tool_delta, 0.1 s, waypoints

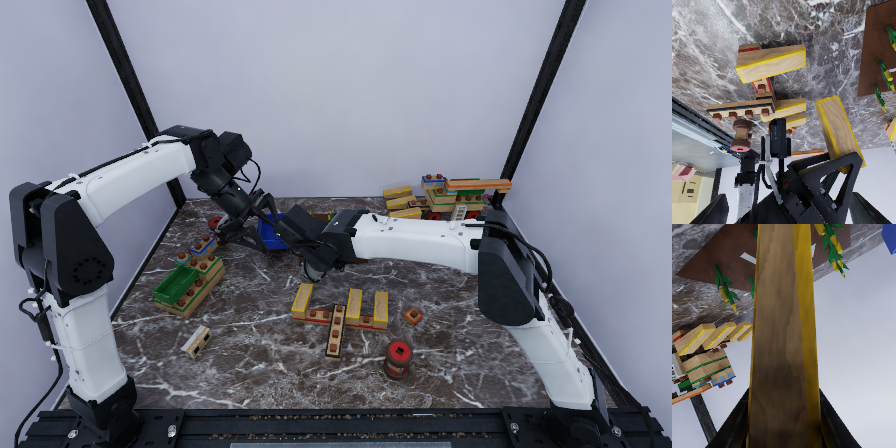R -17 503 534, 7 56 82, -84 -41 35, 32. L -149 447 487, 57 82 -11, 24 -3 97, 72. Camera 660, -1 65 76, 100 1 0

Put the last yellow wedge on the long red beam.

R511545442480477515468 L500498499501499499499
